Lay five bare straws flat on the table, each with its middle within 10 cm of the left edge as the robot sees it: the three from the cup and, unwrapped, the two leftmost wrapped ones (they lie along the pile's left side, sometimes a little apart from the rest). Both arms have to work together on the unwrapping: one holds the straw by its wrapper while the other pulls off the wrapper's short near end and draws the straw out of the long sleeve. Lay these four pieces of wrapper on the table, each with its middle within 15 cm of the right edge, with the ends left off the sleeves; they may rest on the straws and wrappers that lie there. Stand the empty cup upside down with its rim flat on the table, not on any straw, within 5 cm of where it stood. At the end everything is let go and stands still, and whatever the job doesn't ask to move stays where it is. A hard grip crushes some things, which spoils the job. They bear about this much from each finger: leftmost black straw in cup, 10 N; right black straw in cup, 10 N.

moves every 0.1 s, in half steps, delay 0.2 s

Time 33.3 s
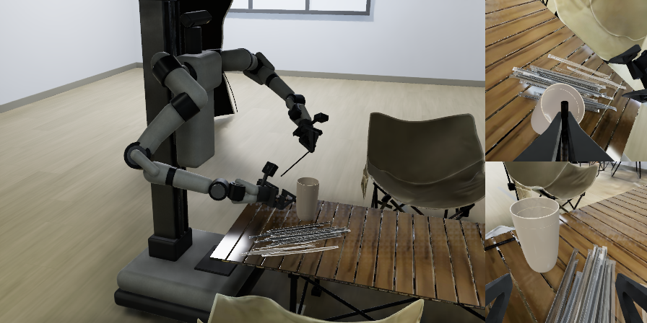C520 R539685662579525557559499419089e415645649 L566665710511554416417458462005e511598810

R504500509499502503500 L497562525512488521500
R503500514499502503500 L499558524512488519500
R507500517496502506500 L495556521512488519500
R508500520495504509500 L495562526513488523500
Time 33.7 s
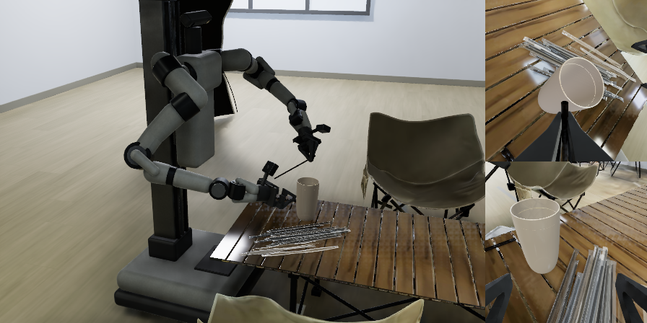C520 R539685663579525556558499419089e415646649 L565677715509562422427451453005e511602809

R508498520496504506500 L494558522512490519500
R511496522494504507500 L497556520512488519500
R513498527493504509500 L496560523514486520500
R515494528495504509500 L495558521514490518500
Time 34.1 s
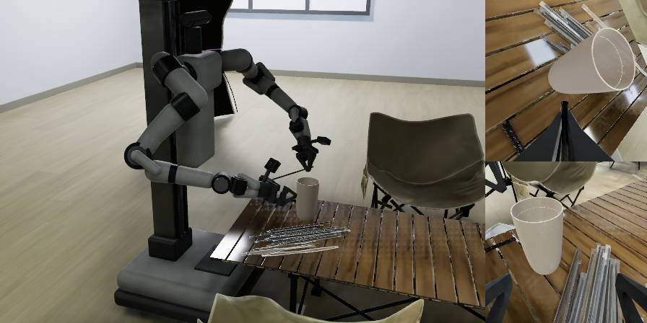C520 R540685667579531553556500417089e415646649 L564688720506569428437446444005e511607807

R518492523492506507500 L495554519512490519500
R519490527492506507500e519500488 L496560523512488521500
R517488528494504507500e518498486 L497554520512488519500
R518490523493506509500 L495556510512488519500
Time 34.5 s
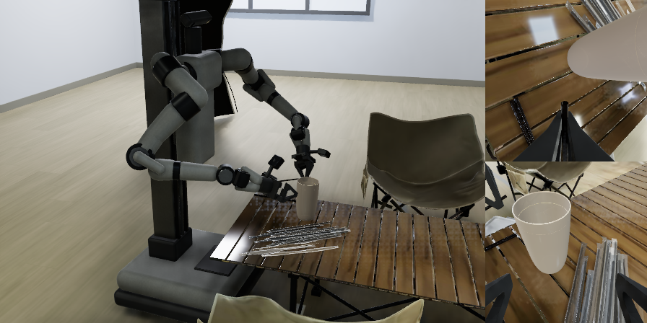C520 R542685674578539549553502415089e417646650 L562702726500577436453444432005e512615803

R519492527489506511500 L496562506513488523500
R517490526494504507500 L496546501509492518500
R521486522491506506500 L495540481508492516500
R522492528489508511500e540504493 L498544468511490517500
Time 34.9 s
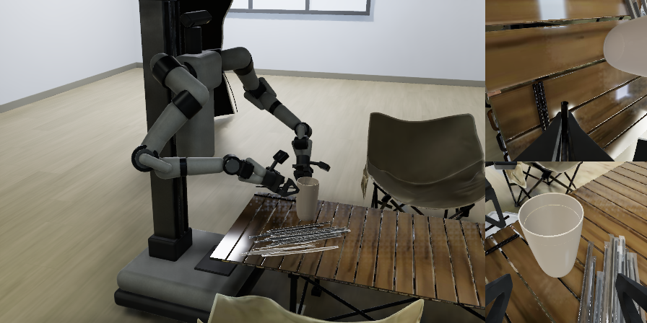C520 R545685681576547546551502414089e422647649 L560715730493582443467444424005e513622796

R524484544492508512500e550506496 L497538465506494510500
R528482534489508511500 L497522469
R523486519493504505500 L502510489502500499510
R514490503 L504504500502500499510
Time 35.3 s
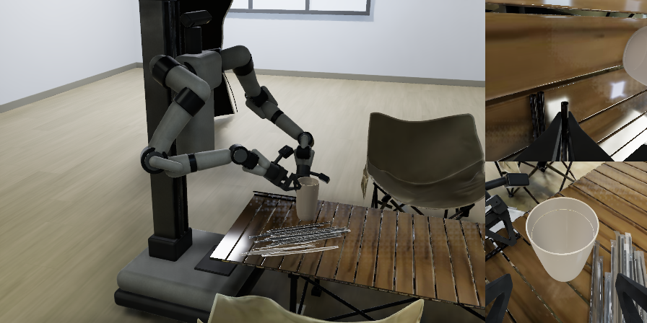C520 R548684688573557538546501411089e428648649 L558722724488583445475444421005e515628789

R503502490 L506502504502500499507
R501504491 L507500502
R502502493 L507500502
R502502493 L506498500
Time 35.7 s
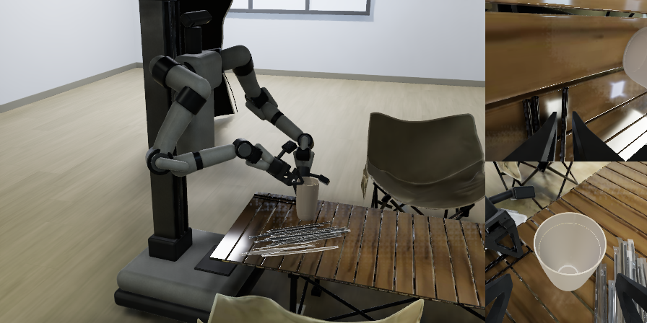C520 R549682690573556538546501411089e431649650 L558723724488583446476445420014e515629788

R502502493 L510474515
R502502493 L514450531
R502502493 L512448547492494497500
R502502493 L510460558486488492500
